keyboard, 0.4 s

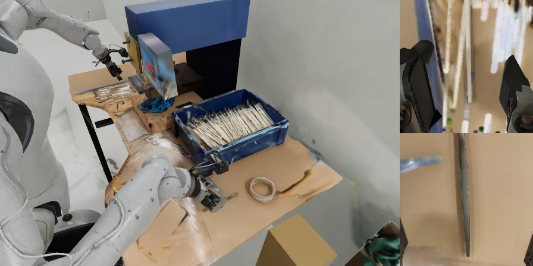R 48 677 475, 60 74 31, 45 0 -89, 85. L -463 688 1285, 33 93 18, 48 0 -88, 41. Camera 751, 0 66 75, 100 0 0

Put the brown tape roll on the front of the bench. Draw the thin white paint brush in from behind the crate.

R> d19 r2 w7 e1 j1 z36
